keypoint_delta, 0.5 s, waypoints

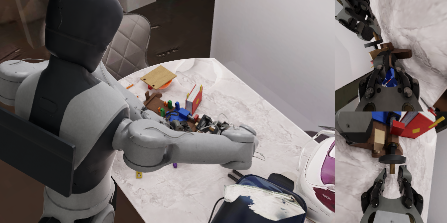R 200 1356 1189, -34 61 72, 53 -50 68, 32. L 96 1352 1178, 74 58 35, -52 82 -25, 0. Camera 1398, 0 72 69, 100 0 0

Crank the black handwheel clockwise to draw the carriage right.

R500500500516483522482516478 L497504500500500500500500500
